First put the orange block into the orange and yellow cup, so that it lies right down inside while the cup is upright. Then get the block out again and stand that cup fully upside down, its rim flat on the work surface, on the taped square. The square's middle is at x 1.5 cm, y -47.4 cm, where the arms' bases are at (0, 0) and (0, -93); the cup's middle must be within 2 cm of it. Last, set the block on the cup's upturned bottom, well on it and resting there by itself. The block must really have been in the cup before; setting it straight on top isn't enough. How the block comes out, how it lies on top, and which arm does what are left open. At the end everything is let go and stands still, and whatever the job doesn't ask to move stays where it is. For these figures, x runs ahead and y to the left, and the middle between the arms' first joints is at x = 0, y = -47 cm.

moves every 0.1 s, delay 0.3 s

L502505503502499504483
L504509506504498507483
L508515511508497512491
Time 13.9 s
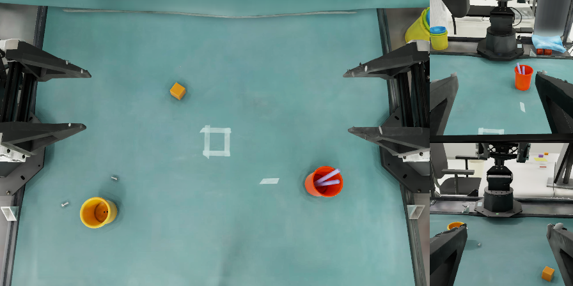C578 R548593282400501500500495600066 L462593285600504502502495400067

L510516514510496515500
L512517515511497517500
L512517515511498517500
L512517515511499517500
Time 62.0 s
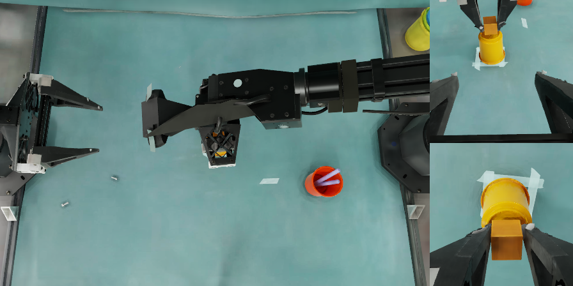C578 R507649284501600501489499599024 L456623283593535499499501400066

R501507500
R501505500
R501502500
hold
hold
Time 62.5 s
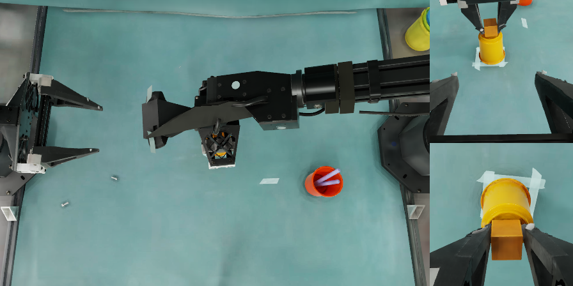C578 R507650284502600501489500599024 L456623283593535499499501400066

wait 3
R500500500500500500522
R500500500500500500522
R500500500500500500515
hold
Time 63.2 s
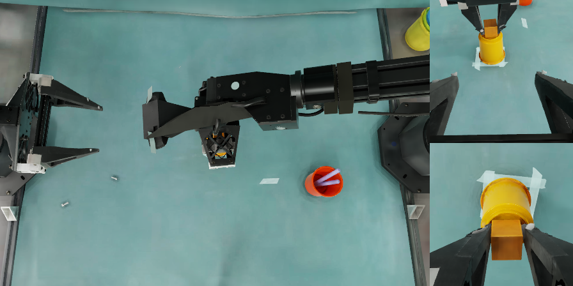C578 R507651284503600501489500599026 L456623283593535499499501400066

hold
hold
hold
R500490500
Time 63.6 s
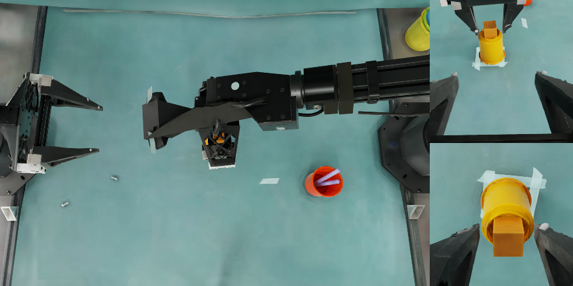C578 R507651284503600501488500599044 L456623283593535499499501400066

R500479500
R503462500
R505447500
R508446501501500504500
R510455500500500503500
R506470501
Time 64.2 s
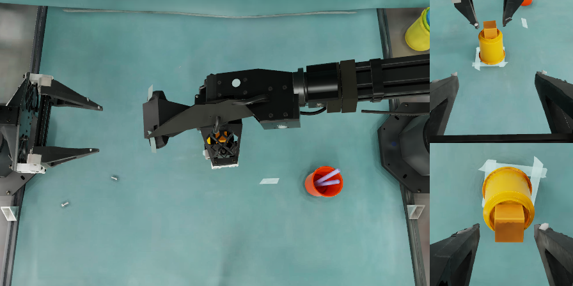C578 R509646284506600501488500599044 L456623283593535499499501400066

R501482500
R499488501
R497488501500500504500
R497488501500500504500
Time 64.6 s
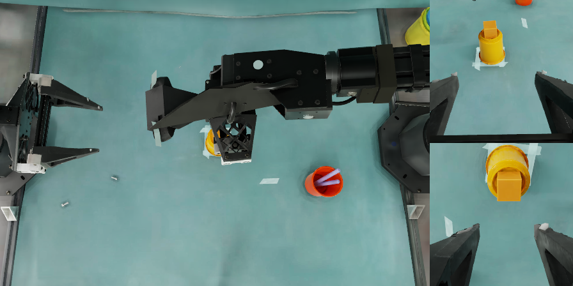C578 R513635284506600501488500599044 L456623283593535499499501400066

R497489501500500503500
R498492501
R499495501
R499497501
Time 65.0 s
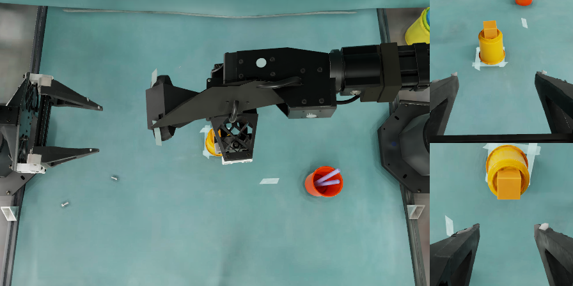C578 R513634284504600501488500599044 L456623283593535499499501400066

R499498501
hold
hold
hold
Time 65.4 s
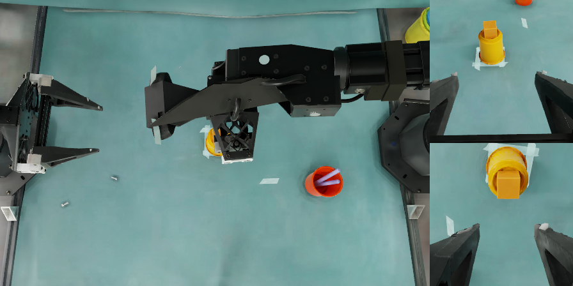C578 R512632284503600501488499599044 L456623283593535499499501400066

hold
hold
hold
hold
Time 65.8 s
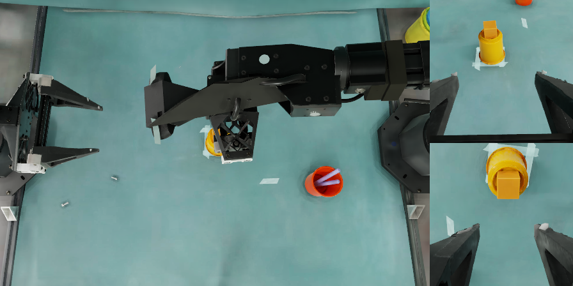C578 R512632284503600501488499599044 L456623283593535499499501400066

hold
hold
hold
hold
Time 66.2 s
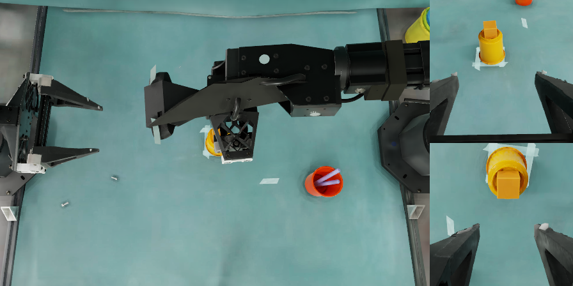C578 R512632284503600501488499599044 L456623283593535499499501400066

hold
hold
hold
hold
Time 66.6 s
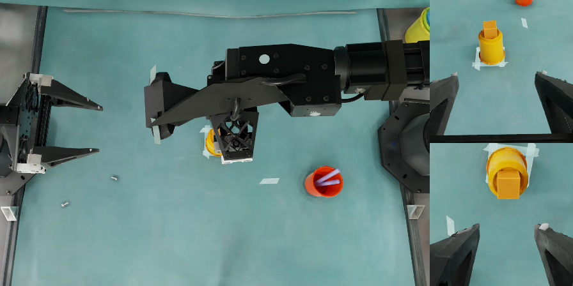C578 R512632284503600501488500599044 L456623283593535499499501400066

done
